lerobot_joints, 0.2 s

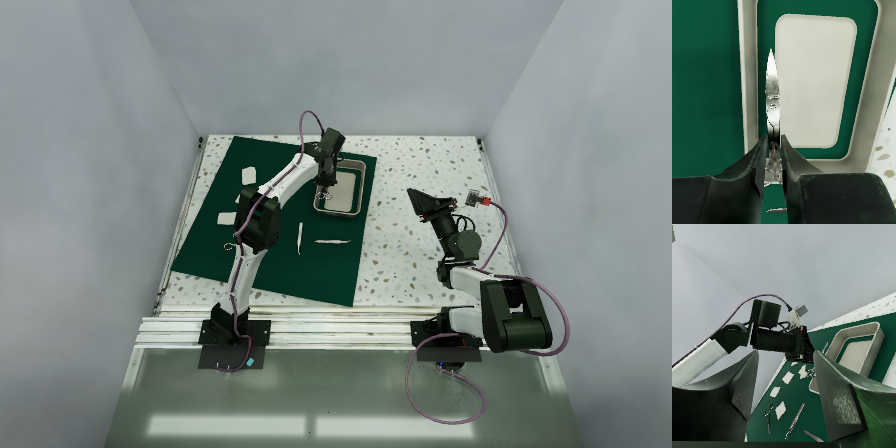R joints 5 72 13 80 -18 60, 328 -198 256, 87 37 33, 47 -45 -75, 54. L joints -30 135 123 -50 -11 -23, 482 51 81, 49 -4 -87, -8 -100 1, 12. Camera -167 14 962, 49 0 -87, 1 -100 0
{"right_j1.pos": 4.6, "right_j2.pos": 72.1, "right_j3.pos": 12.7, "right_j4.pos": 80.0, "right_j5.pos": -18.2, "right_j6.pos": 60.0, "right_grip.pos": 62, "left_j1.pos": -30.1, "left_j2.pos": 135.4, "left_j3.pos": 123.1, "left_j4.pos": -50.1, "left_j5.pos": -11.1, "left_j6.pos": -23.1, "left_grip.pos": 15}

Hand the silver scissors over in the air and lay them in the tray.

{"right_j1.pos": 4.6, "right_j2.pos": 72.1, "right_j3.pos": 12.7, "right_j4.pos": 80.2, "right_j5.pos": -18.2, "right_j6.pos": 60.0, "right_grip.pos": 63, "left_j1.pos": -30.3, "left_j2.pos": 138.2, "left_j3.pos": 119.7, "left_j4.pos": -46.0, "left_j5.pos": -11.3, "left_j6.pos": -23.2, "left_grip.pos": 0}
